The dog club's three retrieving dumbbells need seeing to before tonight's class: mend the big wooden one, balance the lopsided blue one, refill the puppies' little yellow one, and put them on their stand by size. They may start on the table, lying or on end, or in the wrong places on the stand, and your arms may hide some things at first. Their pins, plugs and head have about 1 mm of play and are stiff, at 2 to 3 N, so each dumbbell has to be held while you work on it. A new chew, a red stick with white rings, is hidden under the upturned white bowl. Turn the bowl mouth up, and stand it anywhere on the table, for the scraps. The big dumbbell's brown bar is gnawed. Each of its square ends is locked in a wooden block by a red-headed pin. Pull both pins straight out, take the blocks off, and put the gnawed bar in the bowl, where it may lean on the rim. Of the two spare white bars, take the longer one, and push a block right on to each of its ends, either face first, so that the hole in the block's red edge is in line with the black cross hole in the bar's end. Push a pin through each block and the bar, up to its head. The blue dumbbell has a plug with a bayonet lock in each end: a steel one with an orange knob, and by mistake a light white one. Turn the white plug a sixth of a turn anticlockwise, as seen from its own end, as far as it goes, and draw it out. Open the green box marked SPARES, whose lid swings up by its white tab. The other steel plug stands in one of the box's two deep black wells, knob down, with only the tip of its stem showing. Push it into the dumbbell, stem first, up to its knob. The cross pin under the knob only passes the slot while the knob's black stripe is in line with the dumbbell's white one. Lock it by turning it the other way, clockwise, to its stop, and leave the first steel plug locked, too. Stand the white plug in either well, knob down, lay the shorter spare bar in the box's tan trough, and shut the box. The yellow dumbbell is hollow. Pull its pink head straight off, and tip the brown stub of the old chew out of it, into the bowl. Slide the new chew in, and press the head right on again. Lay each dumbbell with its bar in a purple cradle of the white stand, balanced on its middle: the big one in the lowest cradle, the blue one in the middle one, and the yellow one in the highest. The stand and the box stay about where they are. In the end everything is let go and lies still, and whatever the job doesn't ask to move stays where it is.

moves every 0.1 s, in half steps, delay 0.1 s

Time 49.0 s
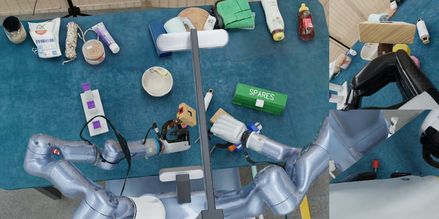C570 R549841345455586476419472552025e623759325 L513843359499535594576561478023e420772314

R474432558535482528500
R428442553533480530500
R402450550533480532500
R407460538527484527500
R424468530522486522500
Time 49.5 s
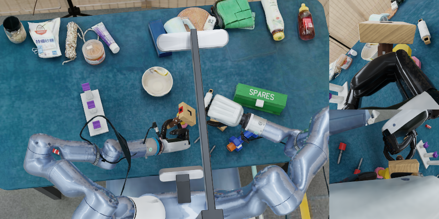C570 R533827358437577491424441527025e618765329 L513842360499534594576562478023e420772314

R458482518511492511500
R485494506
hold
hold
hold
R500500500500500500540
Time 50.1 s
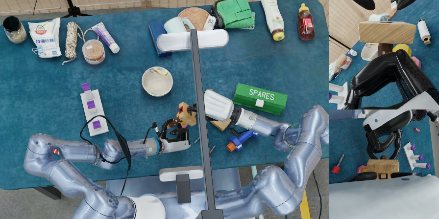C570 R528825360434574493426436521025e614769331 L513842360499534594576562478023e420772314

R500500500500500500540
R500500500500500500535
R500500500500500500521
R500500500500500500511
hold
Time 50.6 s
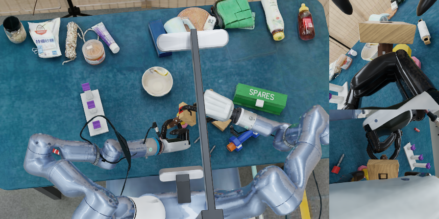C570 R528825360434574493426436521076e614770331 L513842360499534594576562478023e420772314

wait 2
R496508504500500502500
R491518505
R492514503
R492512503500500502500
R491512505
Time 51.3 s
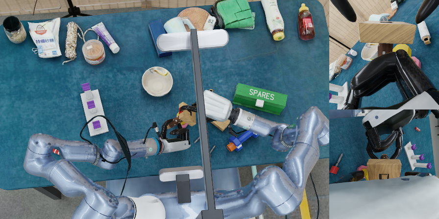C570 R527828361433574493427436521076e612773331 L513842360499534594576562478023e420772314

R490512503
R492510503500500502500
R494508501
R494508503
R492508503
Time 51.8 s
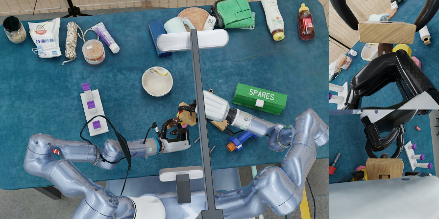C570 R525831362432573493427435522076e610776331 L513842360499534594576562478023e420772314

R492508503
R496504502
hold
hold
hold
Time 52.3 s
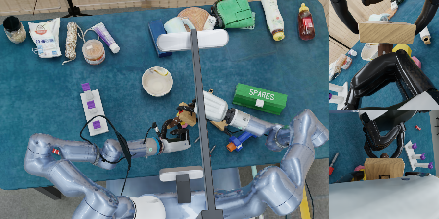C570 R524832362432573493427435521076e609777331 L513842360499534594576562478023e420772314

R500500500500500502460
R500500500500500502460
R500500500500500500460
R500500498500500500460
R500500498500500500460
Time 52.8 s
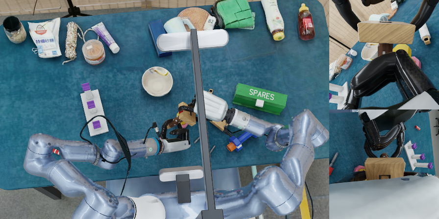C570 R524832363432573493428435522061e609777331 L513842360499534594576562478023e420772314

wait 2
R506492501
R514486503
R523478509
R527474509
R527484513502500496490
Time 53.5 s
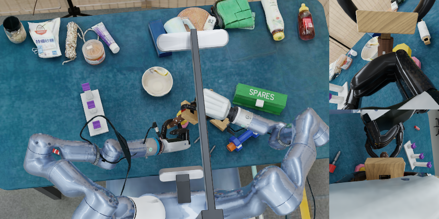C570 R528828364432573493428434521061e611774331 L513842360499534594576562478023e420771314

R525496515503500490490
R541518534509502475490 L490498497
R557534554512502461490 L483494492
R559550571515502451490 L469490487
R554558576518502448490 L460486482
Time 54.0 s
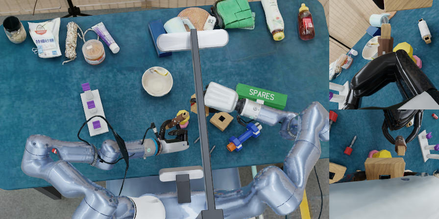C570 R538834374452588499414452518061e611766334 L511841358500534594576562478023e418770312

R513570568518502448490 L471492489
R474578560517502452490 L488498499
R439584546513500457490 L498500500
R425588542510502461490
R432580531509500469490
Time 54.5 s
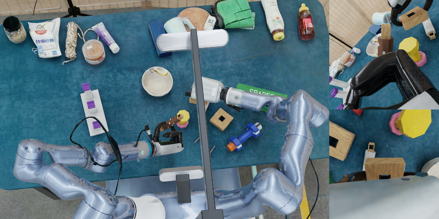C570 R532854390492599515402490515061e601763340 L508840356499534594576562478023e415768309

R449574523507500477490
R474554513503502486490
R487536505
R498516504
R500506500
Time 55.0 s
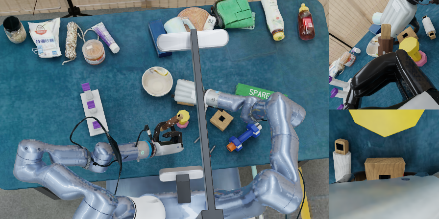C570 R525865393503598518401500516061e591770343 L507840356499534594576562478023e414768309

hold
hold
R502502500500500500524
R502502500500500500524
R502502500500500500519
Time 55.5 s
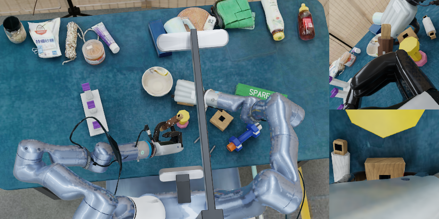C570 R525865393503598518401500516069e591770343 L507840356499534594576562478023e414768309

R502502498500500500506
hold
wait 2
R503480488 L499490510517506508490
R506460479 L498478520533512516490
R530448483 L497472530548518525490
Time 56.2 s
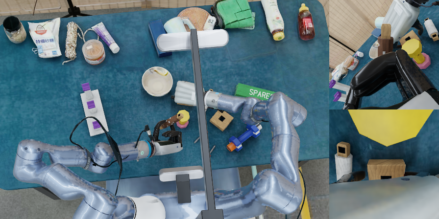C570 R525862390503598518401500515071e594767342 L507838359502523597571568483023e415768309

R556450488 L498468536557524532490
R572466500 L500472540560526537490
R572482506 L500476540560526537490
R546494507 L500482540558524538490
R517498506 L500484540556524542490
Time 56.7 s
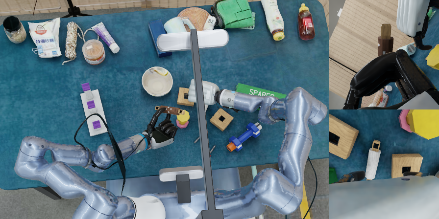C570 R539855389503598518401500516071e602759341 L506831369526474593543589514023e417767312

L500488542555524546490
L500490542553524546490
L498492542551522550490
L500494540551522552490
L497496546549520553490
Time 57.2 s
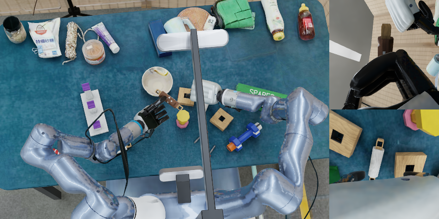C570 R539855389503598518401500516071e602759341 L505829379561454564510585552023e424763321

L497498546546520555490
L499500544542520557490
L497502546540518559490
L497506548538516560490
L497508548538514562490
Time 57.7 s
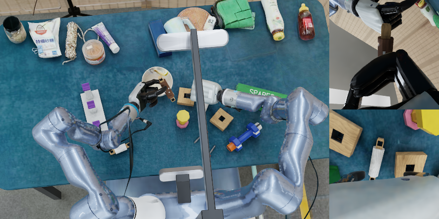C570 R539855389503598518401500516072e602759341 L504830390591477535483555581023e437757330

L499512546533512564490
L502516542529512565490
L501524544527512567490
L501530544525510567490
L502530536518506556490
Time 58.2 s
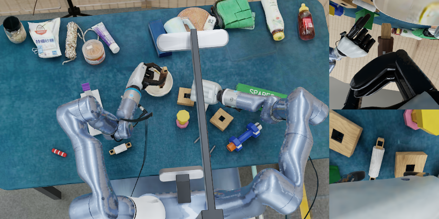C570 R539855389503598518401500516072e602759341 L503835402593529524471514595023e454752336

L505526529513504544490
L504516515508502523490
L506506503
L500502500
hold
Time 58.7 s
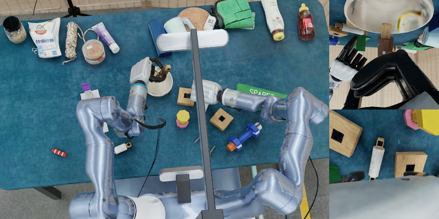C570 R539855389503598518401500516072e602759341 L503839406586545525471503596023e464754337

hold
L504512500502502500490
L504524498
L505536494500502498490
L502534496
L502526496500502500490
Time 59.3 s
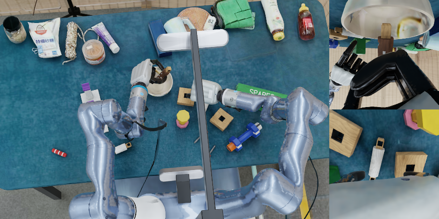C570 R539855389503598518401500516072e602759341 L503844406586544524472502596023e464759336

L502520496
L502518498
L500520498
L500516498
L500514498
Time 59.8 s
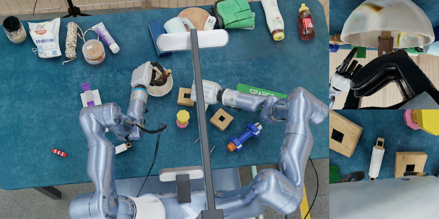C570 R539855389503598518401500516072e602759341 L503848406586545524473501596023e464763336

L502514498
L502516496
L502510496
L500506498
hold
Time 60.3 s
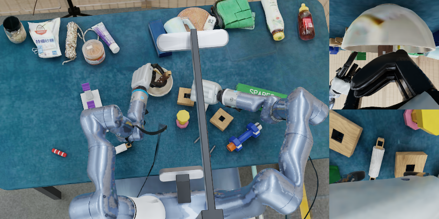C570 R539855389503598518401500516072e602759341 L504850406586545524473501596023e464766335

hold
hold
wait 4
R500500500500500500465 L500500500500500500521
R500500500500500500465 L500500500500500500521
R500500500500500500487 L500500500500500500516
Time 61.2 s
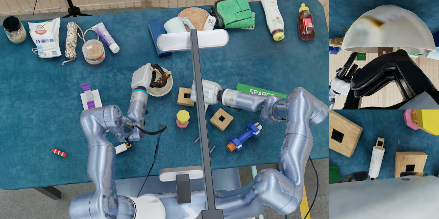C570 R539855389503598518401500516041e602759341 L504850405586545524473502596030e464766335

L500500500500500500505
hold
hold
hold
R513510505486512502500 L475474493
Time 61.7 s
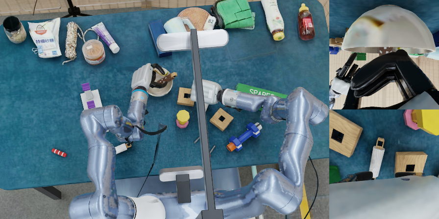C570 R539855389503598518401500516041e602759341 L504850405586545524473502596031e463764335

R525520511471526507500 L449446487
R531524515467532509500 L456454499
R527524513467530511500 L483482504
R515514510483516504500
R502506504
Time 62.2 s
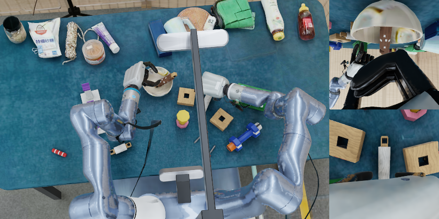C570 R546859392497600492408500538041e601760341 L497844404586545524473501596031e459759336

R494502497
R494500497
R494500497
R494500497
R494500499
R496500500
R496500500
R494500497
R494500497
R494500497
R496500500
R496500500
R496510502
R498520504
R500524504
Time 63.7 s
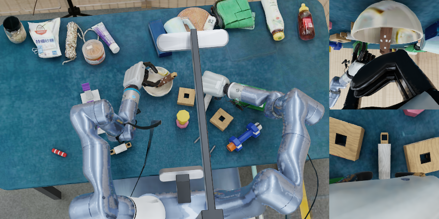C570 R546861393497600493408500538041e600762341 L497844404586545524473502596031e459759336

R500518502
R498516502
R498516502
R500516500
R500516500
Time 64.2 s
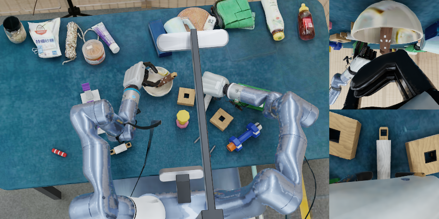C570 R546865394497600493408500538041e598766341 L497844404586545524473502596032e459759336

R500514500
R498508498
R498504498
R498502498
R498502498
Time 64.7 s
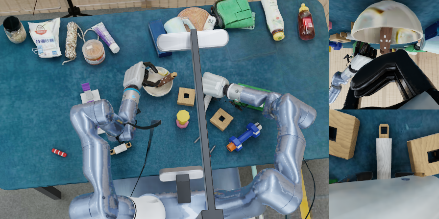C570 R546866394497600493408500538041e597768341 L497844404586545524473502596032e459759336

R498502496
R498502496
R498502498
R498502498
R496502498
R496502496
R496502498
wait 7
R500500500500500500460 L500500500500500500509
R500500500500500500460 L500500500500500500509
R500500500500500500482 L500500500500500500506
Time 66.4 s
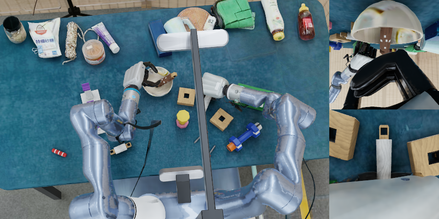C570 R546867394497600492408500538023e598768341 L497844404586545524473502596036e458758336

R500500500500500500482
R500500500500500500482
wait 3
R498482498498500502490 L509482475501510490500
R498464498 L517466450500518482500
R487442489487504513490 L522450426505526474500
R476432477475508524490 L527436414510532467500
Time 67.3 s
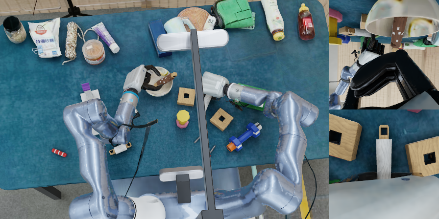C570 R545861392492599486408498540023e598764342 L501837395594532514484504599036e452759335

R466432464466508535490 L528434404516530463500
R459436453455512542490 L528434404522528464500
R455438449453512545490 L531438401528524465500
R455438449453512547490 L533438401534522465500
R455442447453514545490 L529446417531516471500
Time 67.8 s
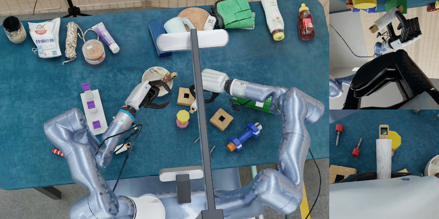C570 R533844380454575453418483554023e600761341 L509820370600500493507483598036e440766330

R452442445451514547490 L524456430528512479500
R448438444449514549490 L512476463515506490500
R450440444451514547490 L503494486
R457448453460512540490
R466460462466510533490
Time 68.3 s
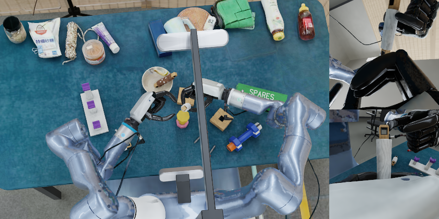C570 R521829367426526438433481572023e603765339 L512814362599492488509471595036e439775326

R482478480482506518490
R493492491495502506490
R498496500
hold
R502498504
